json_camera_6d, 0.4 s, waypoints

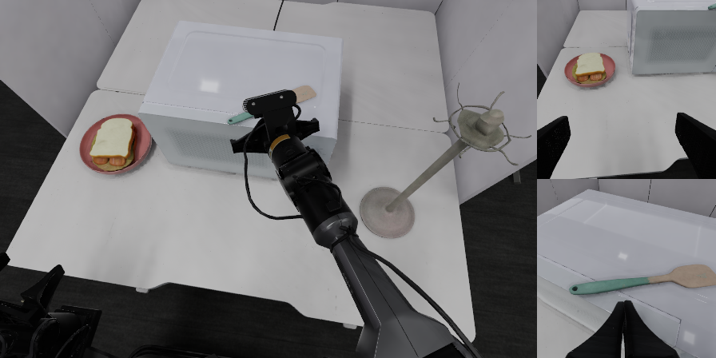R -5 -116 592, -24 -51 83, 96 -26 12, 0. L -410 150 500, 20 -57 80, 98 18 -12, 100. Camera 783, 0 -43 -90
{"right": {"position": [-0.005, -0.116, 0.592], "rotation": [-0.157, -0.820, -0.550, 0.958, -0.261, 0.116], "gripper": 0.000}, "left": {"position": [-0.410, 0.150, 0.500], "rotation": [0.076, -0.801, -0.594, 0.977, 0.178, -0.116], "gripper": 0.100}}

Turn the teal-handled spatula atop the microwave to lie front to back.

{"right": {"position": [-0.015, -0.133, 0.597], "rotation": [-0.156, -0.814, -0.560, 0.956, -0.268, 0.123], "gripper": 0.000}, "left": {"position": [-0.410, 0.150, 0.500], "rotation": [0.076, -0.801, -0.594, 0.977, 0.178, -0.116], "gripper": 0.100}}
